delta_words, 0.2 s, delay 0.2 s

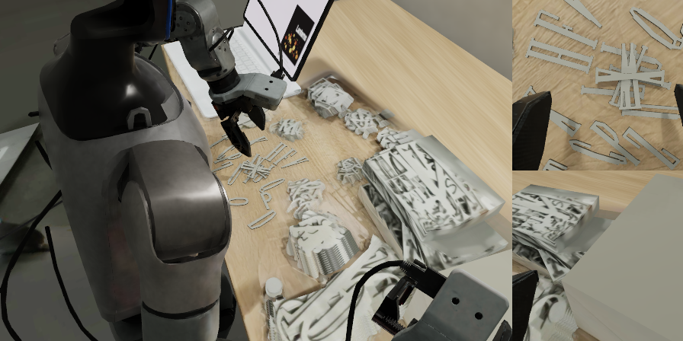R 206 451 237, 59 31 74, 77 6 -64, 82. L -4 561 596, 39 91 -15, -36 0 -93, 64. Camera 622, 0 73 68, 100 0 0

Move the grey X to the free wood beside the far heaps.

L right 4 down 11 near 12 tipaway 1 cw 3 tipright 1 close 1
